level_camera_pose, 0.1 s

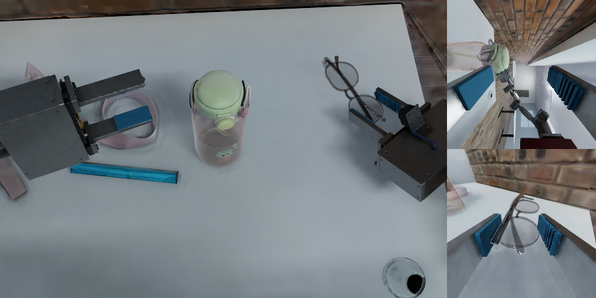R 231 818 473, -60 30 74, 77 -1 63, 49. L -109 646 385, 93 0 36, 0 -100 1, 74. Camera 870, 0 90 44, 100 0 0
R558705368440530574577499563049 L473662346593500536500400501074

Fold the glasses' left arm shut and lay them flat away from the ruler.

R563705378441530575578499563007 L473661346593500537500400501074
